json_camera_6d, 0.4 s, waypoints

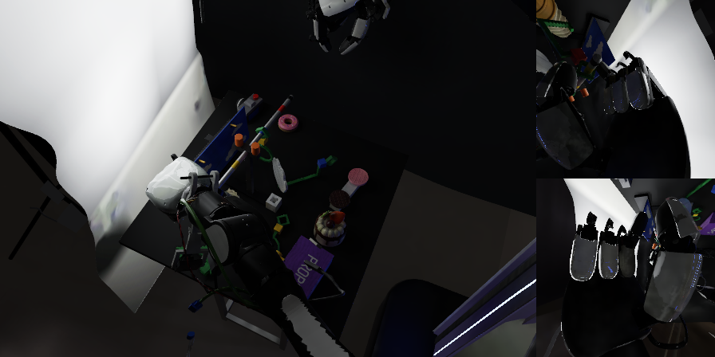R 145 -281 926, -12 92 38, 98 17 -9, 16, tips 36 92 69, 38 50 74, 22 74 7, 37 72 -7, 50 71 -23. L -108 40 773, 33 1 94, -84 -46 30, 30, tips 24 -98 78, 24 -42 80, 19 -76 9, 34 -74 0, 49 -77 -18. Camera 832, 0 -54 -84
{"right": {"position": [0.145, -0.281, 0.926], "rotation": [0.151, -0.366, 0.918, 0.981, 0.168, -0.094], "gripper": 0.016, "thumb": [0.036, 0.092, 0.069], "index": [0.038, 0.050, 0.074], "middle": [0.022, 0.074, 0.007], "ring": [0.037, 0.072, -0.007], "little": [0.050, 0.071, -0.023]}, "left": {"position": [-0.108, 0.040, 0.773], "rotation": [-0.440, 0.887, 0.140, -0.836, -0.461, 0.296], "gripper": 0.030, "thumb": [0.024, -0.098, 0.078], "index": [0.024, -0.042, 0.080], "middle": [0.019, -0.076, 0.009], "ring": [0.034, -0.074, 0.000], "little": [0.049, -0.077, -0.018]}}

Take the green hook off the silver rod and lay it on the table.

{"right": {"position": [0.145, -0.281, 0.926], "rotation": [0.150, -0.366, 0.919, 0.981, 0.168, -0.094], "gripper": 0.021, "thumb": [0.036, 0.091, 0.069], "index": [0.038, 0.051, 0.074], "middle": [0.022, 0.074, 0.007], "ring": [0.037, 0.072, -0.007], "little": [0.050, 0.071, -0.023]}, "left": {"position": [-0.116, 0.052, 0.767], "rotation": [-0.435, 0.890, 0.139, -0.840, -0.456, 0.293], "gripper": 0.015, "thumb": [0.024, -0.098, 0.078], "index": [0.024, -0.042, 0.080], "middle": [0.019, -0.076, 0.009], "ring": [0.034, -0.074, 0.000], "little": [0.049, -0.077, -0.018]}}
